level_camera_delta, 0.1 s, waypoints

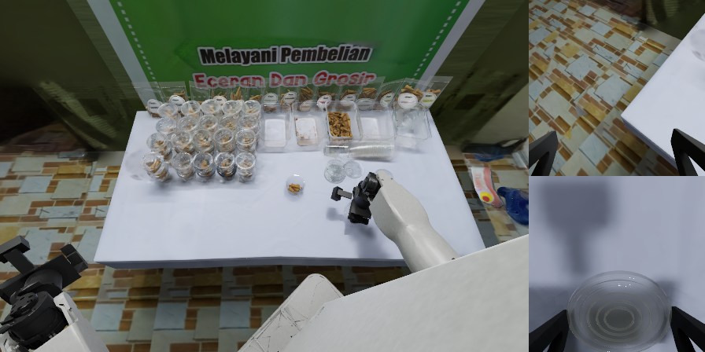R 324 888 352, 0 100 1, 34 -1 94, 77. L -490 604 117, -59 61 54, 74 14 65, 89. Base. Head -43 60. Camera 912, -1 87 49, 100 1 0

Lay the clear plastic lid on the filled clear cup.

R491453505498500501495 L500500500500500500499 B500500500 E500500
